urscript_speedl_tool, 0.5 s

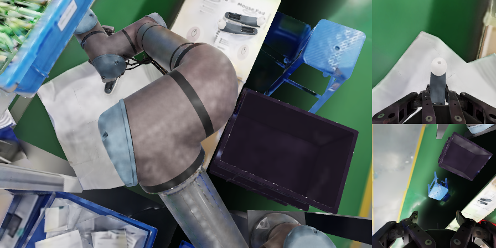R 795 379 248, 2 87 49, -100 1 1, 88. L -278 885 450, 1 100 0, 97 -1 -23, 33. Camera 912, -1 96 27, 100 1 0

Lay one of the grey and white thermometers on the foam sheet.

speedl(in_tool([0.000, 0.000, 0.000, 0.00, 0.00, 0.00]), a=5) # right
rq_move(0) # right
speedl(in_tool([0.000, 0.000, 0.000, 0.00, 0.00, 0.00]), a=5) # left
rq_move(125) # left
